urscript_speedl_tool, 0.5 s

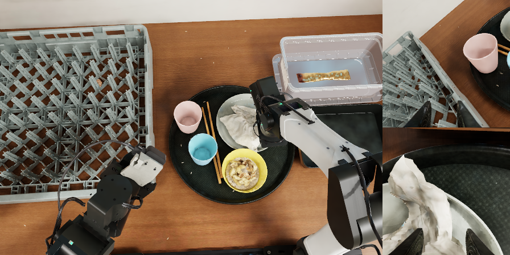R 216 837 322, 18 95 26, 12 24 -96, 36. L -113 676 211, 22 41 89, 79 45 -41, 23. Camera 885, 0 93 37, 100 0 0

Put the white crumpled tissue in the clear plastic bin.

speedl(in_tool([0.000, -0.002, -0.002, 0.02, 0.01, 0.01]), a=5) # right
rq_move(172) # right
speedl(in_tool([0.000, 0.000, 0.000, 0.00, 0.00, 0.00]), a=5) # left
rq_move(194) # left
